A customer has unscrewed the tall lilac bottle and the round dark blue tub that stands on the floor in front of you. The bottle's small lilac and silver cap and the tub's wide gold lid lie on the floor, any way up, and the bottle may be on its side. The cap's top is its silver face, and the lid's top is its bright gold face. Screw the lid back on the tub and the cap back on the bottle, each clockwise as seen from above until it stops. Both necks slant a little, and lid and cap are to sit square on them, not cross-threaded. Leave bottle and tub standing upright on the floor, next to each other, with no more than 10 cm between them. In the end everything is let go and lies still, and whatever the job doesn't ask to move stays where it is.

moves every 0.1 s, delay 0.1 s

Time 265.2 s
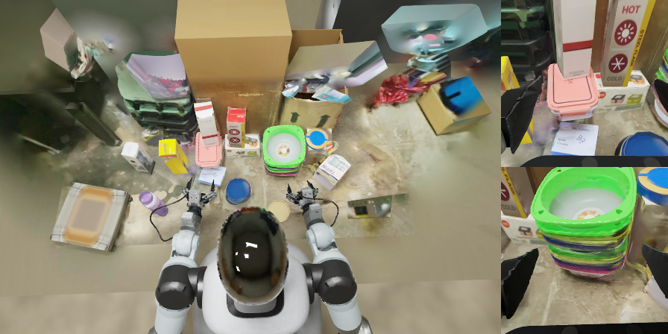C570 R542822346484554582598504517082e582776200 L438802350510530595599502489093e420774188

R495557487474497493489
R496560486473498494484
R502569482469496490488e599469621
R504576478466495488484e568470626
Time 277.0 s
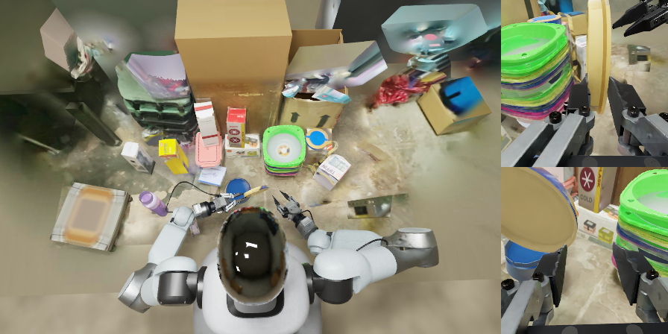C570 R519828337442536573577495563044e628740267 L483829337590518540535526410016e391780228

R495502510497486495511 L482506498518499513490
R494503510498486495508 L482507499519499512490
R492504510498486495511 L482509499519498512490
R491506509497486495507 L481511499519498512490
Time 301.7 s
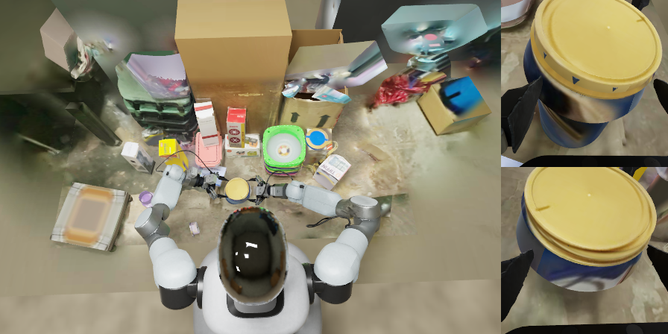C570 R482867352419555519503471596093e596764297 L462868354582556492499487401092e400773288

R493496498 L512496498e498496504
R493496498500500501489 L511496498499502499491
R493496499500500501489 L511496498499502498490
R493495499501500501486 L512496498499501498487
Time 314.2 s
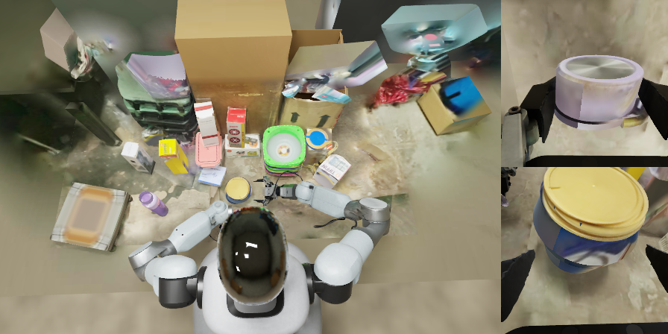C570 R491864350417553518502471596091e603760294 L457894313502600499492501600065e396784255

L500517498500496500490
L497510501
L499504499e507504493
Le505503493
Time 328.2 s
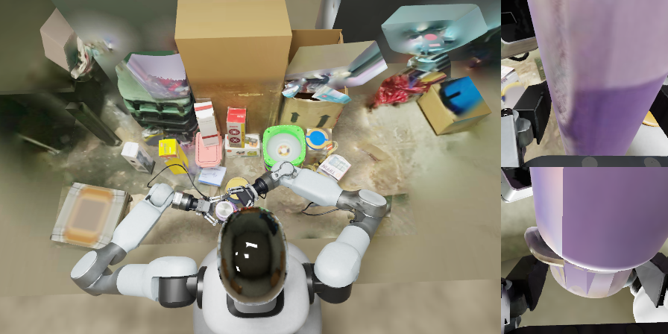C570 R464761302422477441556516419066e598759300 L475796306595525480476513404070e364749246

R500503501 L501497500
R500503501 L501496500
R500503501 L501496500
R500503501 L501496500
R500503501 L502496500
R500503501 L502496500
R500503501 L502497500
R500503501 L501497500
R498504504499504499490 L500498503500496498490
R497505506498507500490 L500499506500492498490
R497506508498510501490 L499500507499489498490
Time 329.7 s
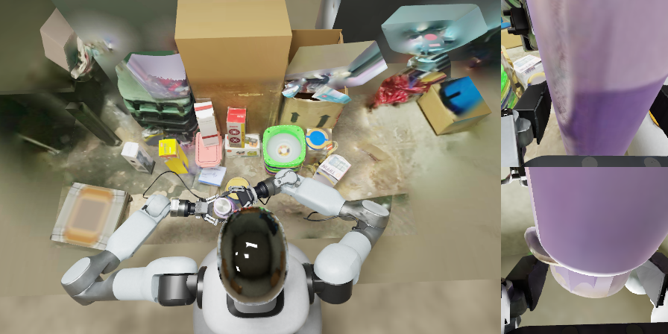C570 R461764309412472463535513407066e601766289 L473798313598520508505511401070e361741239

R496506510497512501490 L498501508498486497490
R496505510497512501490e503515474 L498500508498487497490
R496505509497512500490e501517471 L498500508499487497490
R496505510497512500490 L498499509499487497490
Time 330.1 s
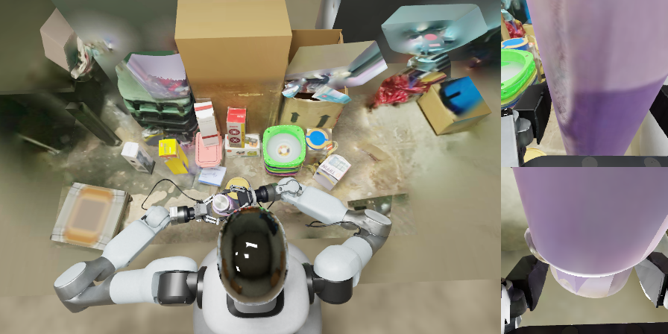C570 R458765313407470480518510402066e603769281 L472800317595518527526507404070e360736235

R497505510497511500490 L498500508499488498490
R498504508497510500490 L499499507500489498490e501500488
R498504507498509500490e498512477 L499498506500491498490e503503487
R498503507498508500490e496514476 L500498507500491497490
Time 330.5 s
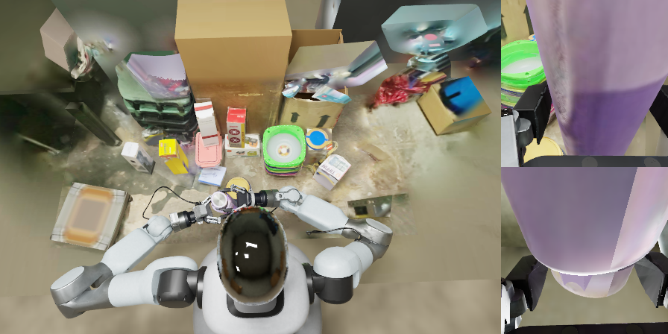C570 R457767316405469493505507400066e603773274 L470801320590517541541504409070e359735232

R498503509498508500490 L499498508500491498490
R498503508498508500490 L499498507500491498490
R498503507498508500490 L499497507500492498490
R498503507498508500490e496509480 L499498507500492498490
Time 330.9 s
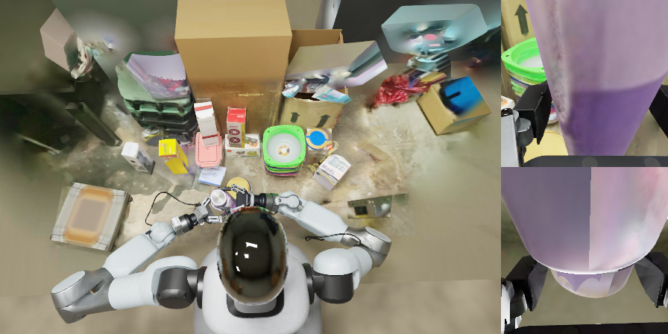C570 R456768319405469504494505400066e602777266 L469803323584516552552502415070e360736228

R497502507498508499490e494511479 L499497508500491498490e506509486
R497503507498508499490 L499497508500491498490e507511483
R498502507498508500490 L499497508501491497490
R498502507498508500490 L498498508501491498490
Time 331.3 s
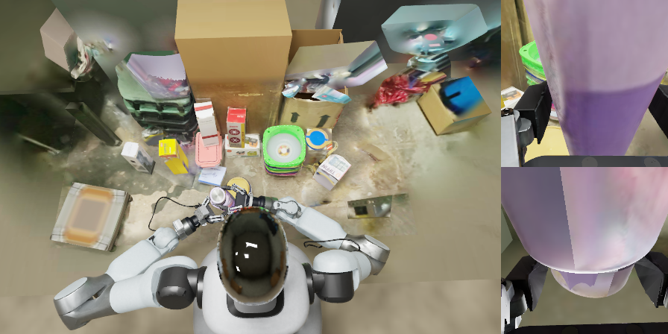C570 R455769321405471514484504401066e601779261 L468803325578515560561500421069e362738224

R497502507498508500490 L498498508500491498490
R498501507498508500490 L498497509500491498490
R498501507498508500490 L497498509500491498490
R499500505498505500490e495505490 L498497506500494499490
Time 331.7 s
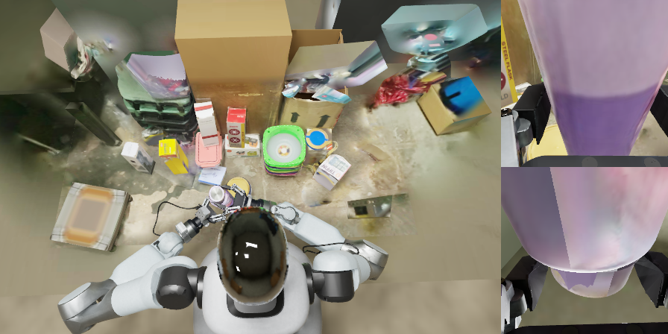C570 R454771324407472525473503404066e600781257 L467804328570515570571498430070e364741220

R500499502 L499497503e504505492
L500496502e504504494
L500497502
L500497502
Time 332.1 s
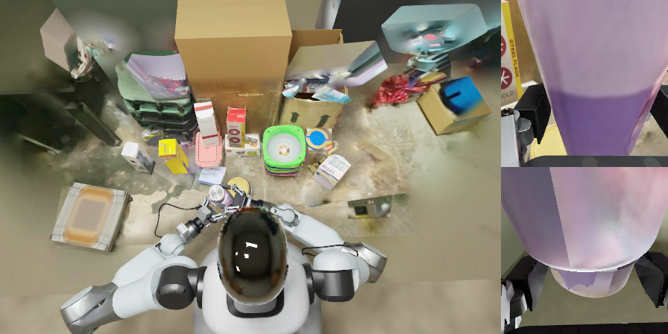C570 R455771324408472526472502404066e599782255 L467804328569515571572498430070e365743218

L500497502
L500497502
L500497502
L500497501
L500498501
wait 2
R499501499500499500523
R499501499500499500523
R499501499501500500520
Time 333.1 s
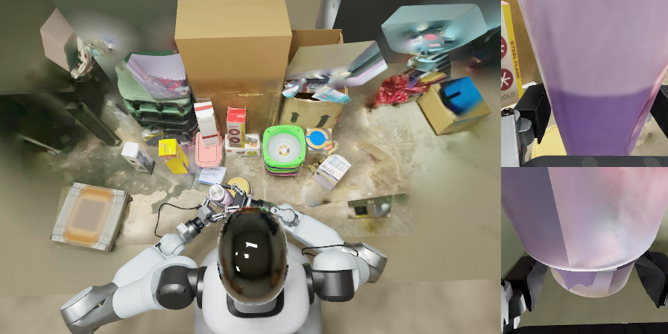C570 R454771324408472526473501404079e599782255 L467803329569514571572498431069e365743218

R500499501501500500509
R501499502 L501501498
R501499502
hold
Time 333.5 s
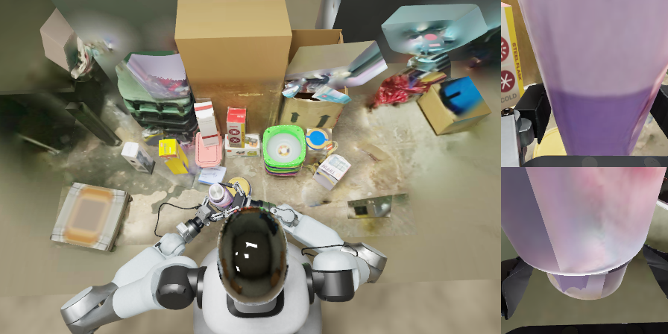C570 R454771324408472526473501404087e600781255 L467803329569514571572498431069e365743218

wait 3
R511503498
R521506494
R532511491 L491508505498499500490
R538511489 L483516510495497499490
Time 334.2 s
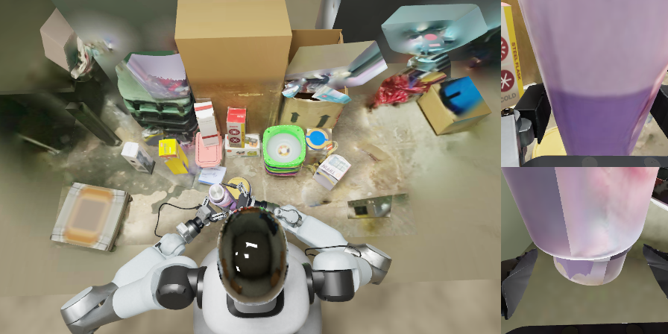C570 R462773322408471525473502404087e604777253 L466804329569514571572497431069e365743218

R546511492 L470528519492496500490
R551508493e526474475 L465535523491496501490
R556506496e524473473 L462542530493496504490e507519504
R558505498 L463546532495498506490e511527506
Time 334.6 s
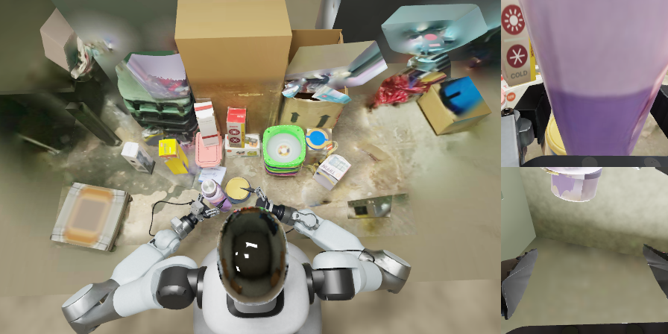C570 R482776319408471525474501404087e614767245 L455816337566523572575490435069e367747221

R557506499 L466549536499500508490
R554508498e506485464 L468551539502502510490
R544506499500501499505 L475551534503503510490
R536505502500502499505 L477550532504503509490
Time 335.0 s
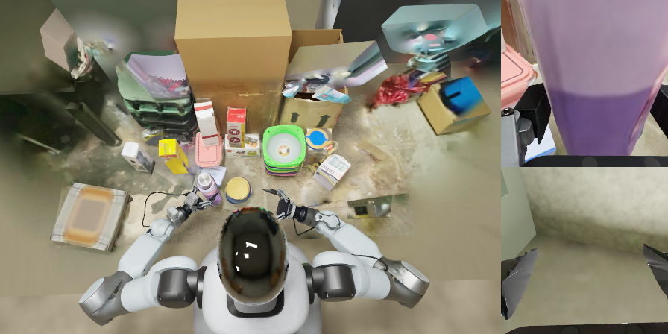C570 R504777318408471525473502404089e619760235 L444837351566530570572502431069e374762228

R518502500e495502482 L484543523503502506490
R507502501e490509483 L487539516501500504490
L491536509
L493535506500499502490
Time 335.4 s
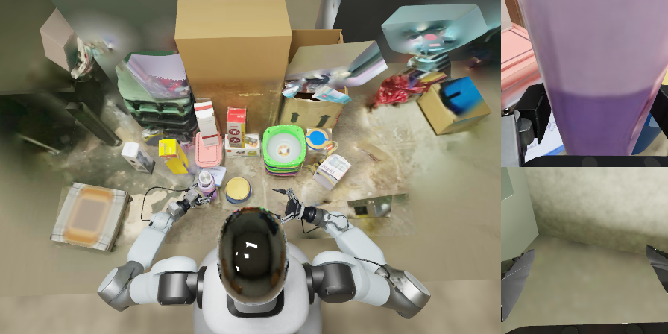C570 R507778319408472526473502404091e617761229 L441850356566531569571507430069e380771234

Re487512487 L494533504
Re483516482 L495531503e521520508
R501499502 L496518502e515513504
L495506503
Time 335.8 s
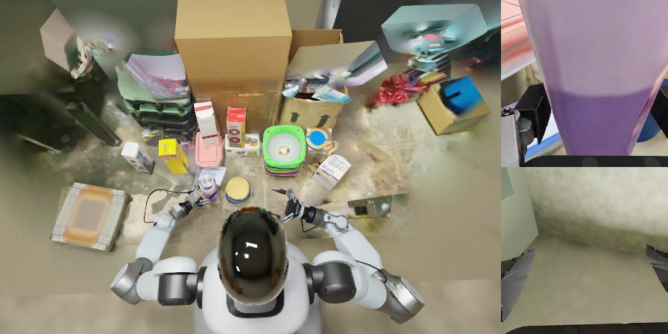C570 R507778319408472526473502404091e614764225 L441862356565532569570507429069e386777237

L495499504
L496500503
L496500503
L496499503
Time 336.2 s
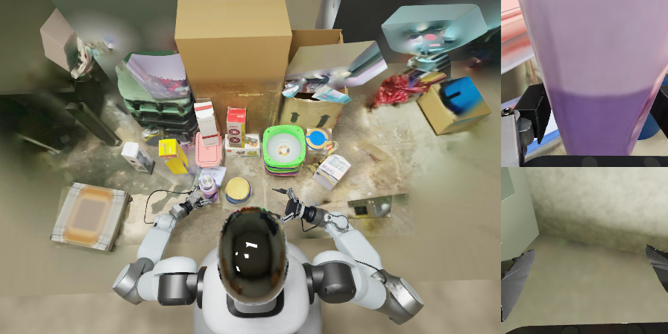C570 R507778319408472526473502404091e613765225 L440862356565532569571508430069e387778237

L497499503
L497499503
L497499503
L497499502
L497499502
L498499502
L498499502
L498499502
L498499502
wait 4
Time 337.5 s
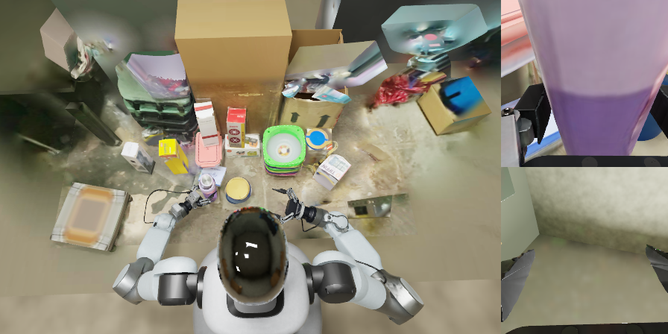C570 R507778319408472526473502404091e613765225 L439862357565532569571508430069e387778238

L500504499
L500506499
L501508499500501499490
L503508498
L501509498
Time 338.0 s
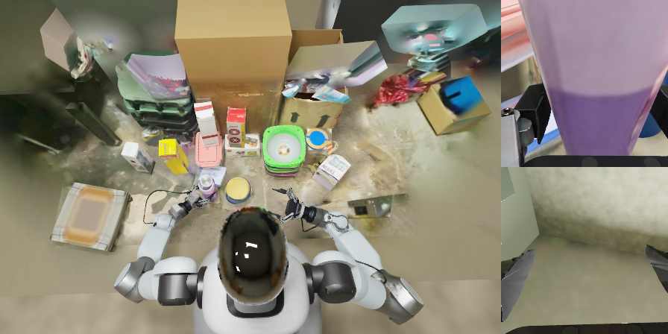C570 R507778319408472526473502404091e613765225 L439864357565531569571508430069e388779239

L501508498e511508500
L503508498e512509500
L502508499
L501509498
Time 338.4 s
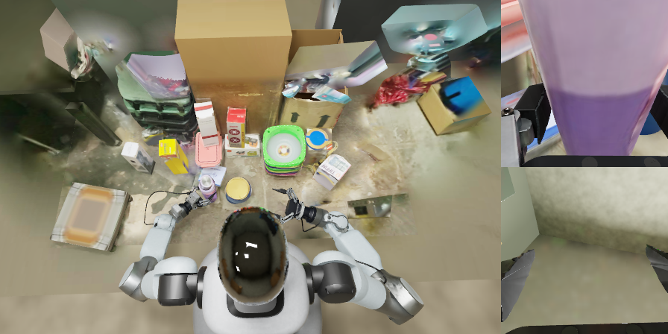C570 R507778319408472526473502404091e613765225 L439867357565532569571507430069e391781239

L502507499
L503507499
L503508498
L503510498e512508502
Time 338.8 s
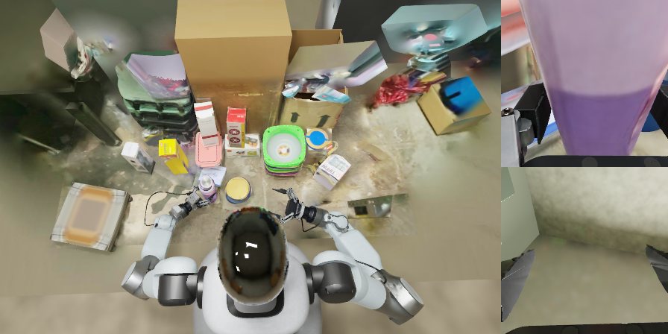C570 R507778319408472526473502404091e613765225 L439868358565530570571508430069e393783241

L502512496e513509501
L500500500500500500490
L500500500
L500502499
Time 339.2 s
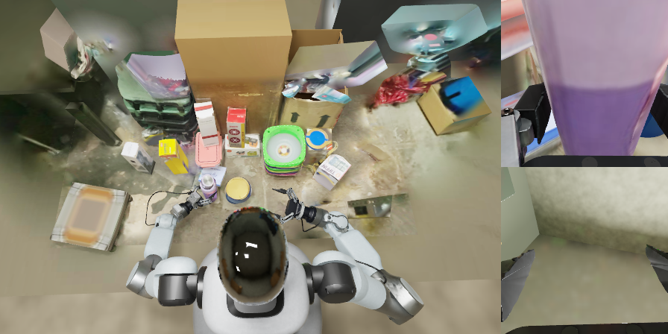C570 R507778319408472526473502404091e613765225 L439868359566530569571508430069e395784241

L501502499
L501502499
L501502499500500500524
L501502498500500500524
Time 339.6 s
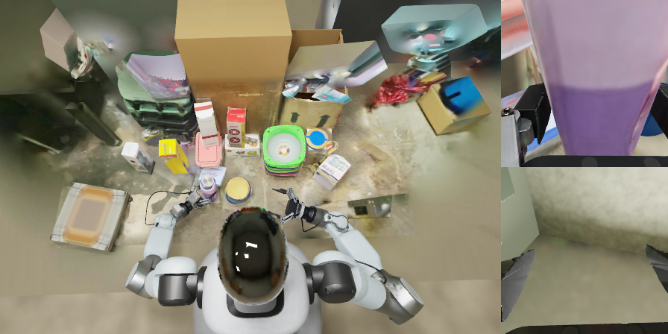C570 R507778319408472526473502404091e613765225 L439868359566529569571508430070e395784241

L502502498500500500522
L502503498500500500510
L495500491
L488498483
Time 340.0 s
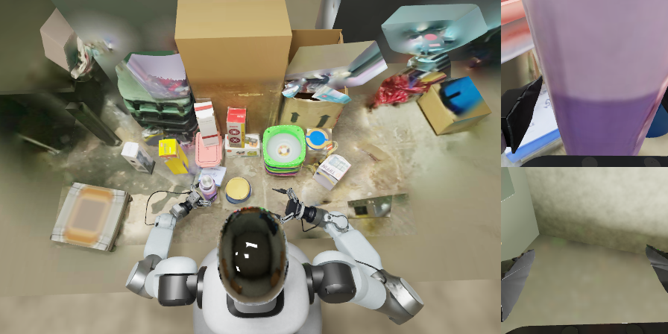C570 R507778319408472526473502404091e613765225 L437866358565528570571509430092e394784238

L483495477e494495478
L482492476e494494476
L480484475
L478479473
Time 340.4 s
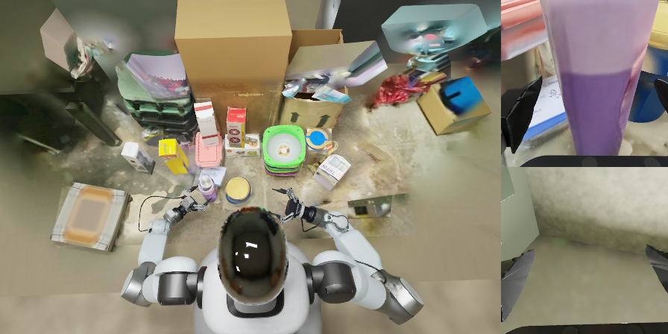C570 R507778319408472526473502404091e613765225 L429861349565529570571509430092e390779231

L483481476
L489485480
L496493488e499496487
L499499494e504501493
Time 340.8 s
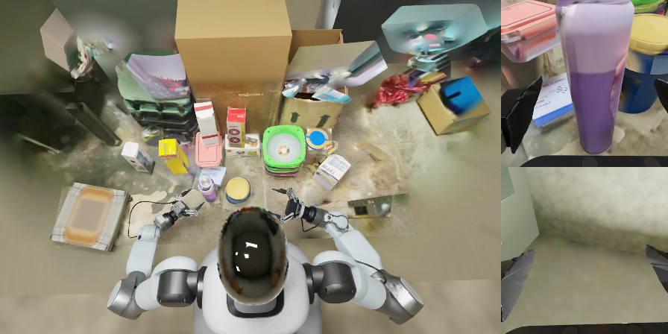C570 R507778319408472526473502404091e613765225 L423855344565529570571509430092e386775225

L503502497
L503504496
L503504495
L503504496
L503504496
L502504496
L502504496
L502504496
L503504496
L503504496
L502503497
L502503497
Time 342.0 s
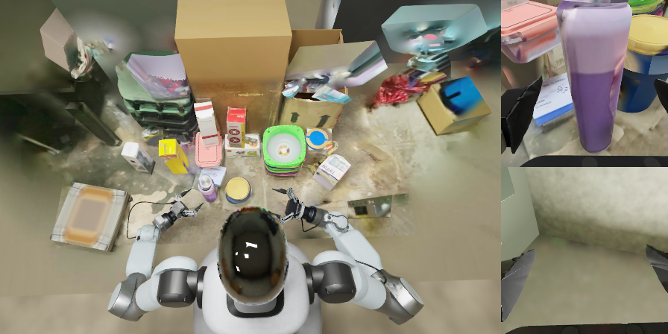C570 R507778319408472526473502404091e613765225 L424855343565529570571509430092e387775224

L502503497
L502502498
hold
hold
hold
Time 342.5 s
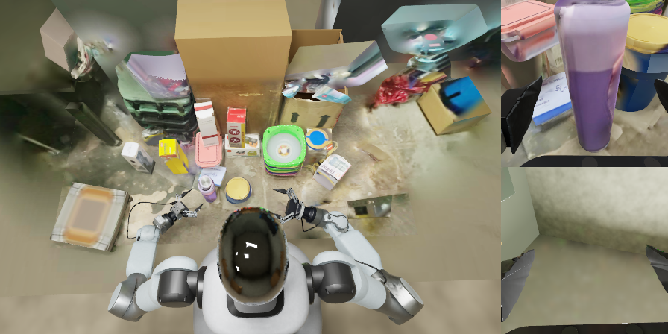C570 R507778319408472526473502404091e613765225 L424855343565529570571509430092e387775223

hold
hold
hold
hold
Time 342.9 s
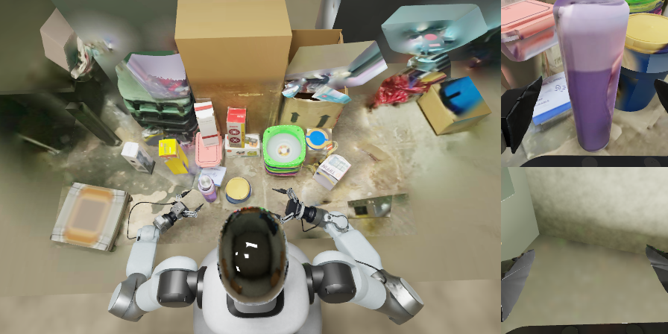C570 R507778319408472526473502404091e613765225 L424855343566529570571509430092e387775223

hold
hold
hold
hold
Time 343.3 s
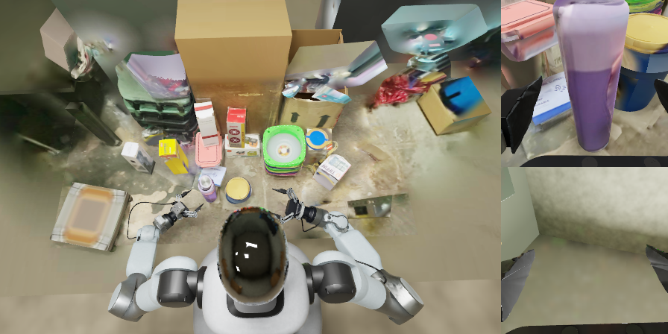C570 R507778319408472526473502404091e613765225 L424855343566529570571509430092e387775223

hold
hold
hold
hold
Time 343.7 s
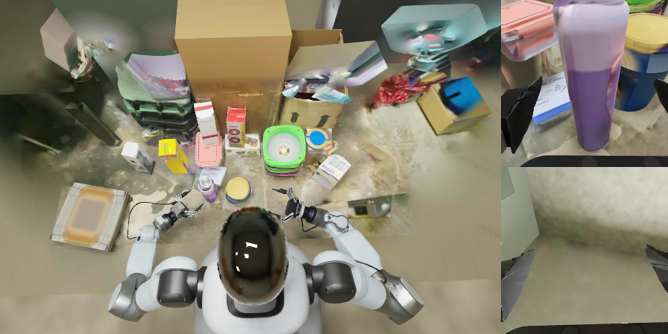C570 R507778319408472526473502404091e613765225 L424855343566529570571509430092e387775223

done
